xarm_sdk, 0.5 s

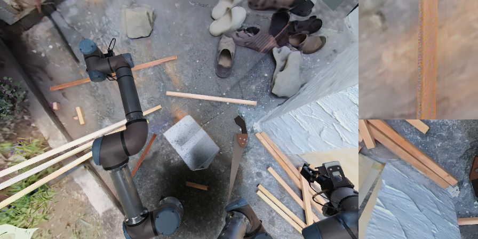R 371 -283 440, 49 -4 -87, 1 100 -4, 87. L 708 779 69, 6 4 -100, -88 -48 -7, 55. Camera 276 230 1242, 19 5 -98, 23 -97 0
right.set_servo_cartesian([370.9, -283.4, 440.1, -177.4, 29.6, -179.4])
right.set_gripper_position(848)
left.set_servo_cartesian([707.7, 779.5, 68.8, -176.0, 0.2, -61.4])
left.set_gripper_position(533)

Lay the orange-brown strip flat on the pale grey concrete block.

left.set_servo_cartesian([710.9, 784.2, 63.1, -176.1, 0.1, -61.4])
left.set_gripper_position(536)
